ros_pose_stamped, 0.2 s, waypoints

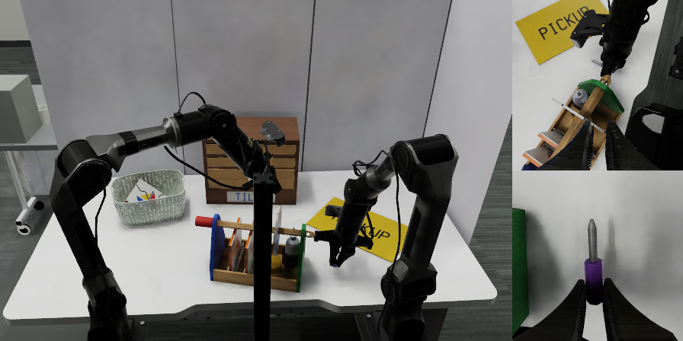R 207 -207 46, 3 17 -99, -5 -98 -17, 13. L 183 -44 294, 17 -54 -82, -95 -31 1, 9. Camera -657 28 870, 84 -3 -54, -4 -100 0
right_pose: {position: {x: 0.2069, y: -0.2072, z: 0.0455}, orientation: {x: -0.996, y: 0.028, z: -0.014, w: 0.085}}
right_gripper: {position: 0.0127}
left_pose: {position: {x: 0.1835, y: -0.0440, z: 0.2940}, orientation: {x: 0.773, y: -0.561, z: 0.240, w: 0.177}}
left_gripper: {position: 0.0090}

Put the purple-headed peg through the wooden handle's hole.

right_pose: {position: {x: 0.2322, y: -0.2292, z: 0.0627}, orientation: {x: -0.996, y: -0.012, z: -0.085, w: 0.040}}
right_gripper: {position: 0.0000}
left_pose: {position: {x: 0.1826, y: -0.0443, z: 0.2940}, orientation: {x: 0.771, y: -0.562, z: 0.242, w: 0.176}}
left_gripper: {position: 0.0078}
